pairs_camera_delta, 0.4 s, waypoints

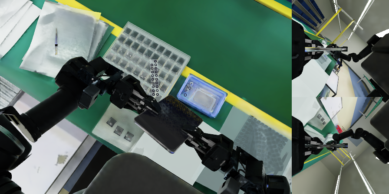R 108 93 682, -83 -55 13, 40 -73 -55, 8. L 22 38 695, 82 56 -13, -41 73 55, 13. Camera 899, 0 -23 -97

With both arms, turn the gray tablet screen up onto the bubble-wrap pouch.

R: position x=-2 y=-1 z=+0 rotation rx=-0.1 ry=-0.1 rz=+0.0 grip=-8 | L: position x=+1 y=-2 z=+0 rotation rx=-0.2 ry=-0.2 rz=-0.1 grip=+26
